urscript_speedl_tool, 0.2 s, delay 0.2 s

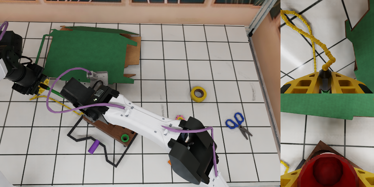R -95 749 339, -3 84 54, 100 -2 8, 49. L -300 752 389, 24 95 18, 44 -27 86, 13. Camera 859, 4 90 44, 100 -5 0

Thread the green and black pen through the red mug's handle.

speedl(in_tool([-0.002, 0.002, 0.004, -0.01, -0.02, 0.00]), a=5) # right
rq_move(154) # right
speedl(in_tool([0.000, 0.000, 0.000, 0.00, 0.00, 0.00]), a=5) # left
rq_move(255) # left
